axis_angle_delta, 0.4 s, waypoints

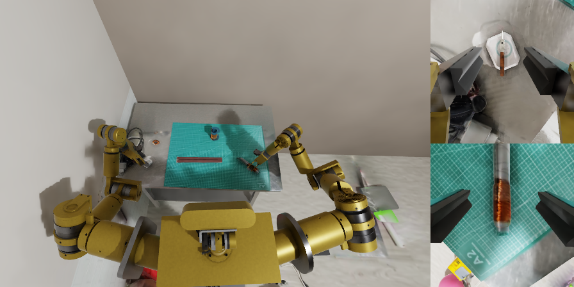R 437 -233 58, 17 19 -97, 71 -71 -1, 77. L 483 395 55, 10 -21 -97, -90 -44 0, 50. Camera -123 11 1252, 51 -2 -86, -4 -100 0

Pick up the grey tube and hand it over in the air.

right position: -0.7 -0.8 -0.3; rotation: -0.86 0.17 0.48 1.2; gripper: 7.8
left position: 0.0 0.0 0.0; rotation: -0.17 0.69 0.70 0.1; gripper: 5.2
